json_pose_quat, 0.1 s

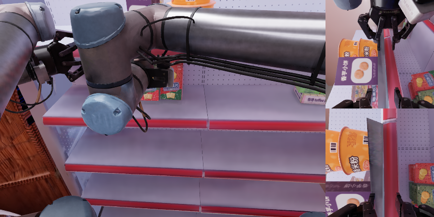R 329 113 599, 100 -9 0, 0 2 -100, 37. L 321 269 613, 67 -75 0, 2 1 -100, 39. Camera -246 13 790, 83 11 -55, 10 -99 -5
{"right": {"position": [0.329, 0.113, 0.599], "rotation": [0.482, -0.473, 0.525, -0.517], "gripper": 0.037}, "left": {"position": [0.321, 0.269, 0.613], "rotation": [0.261, -0.244, 0.663, -0.659], "gripper": 0.039}}

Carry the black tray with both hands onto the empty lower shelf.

{"right": {"position": [0.329, 0.111, 0.604], "rotation": [0.479, -0.473, 0.525, -0.521]}, "left": {"position": [0.320, 0.269, 0.611], "rotation": [0.255, -0.245, 0.661, -0.661]}}
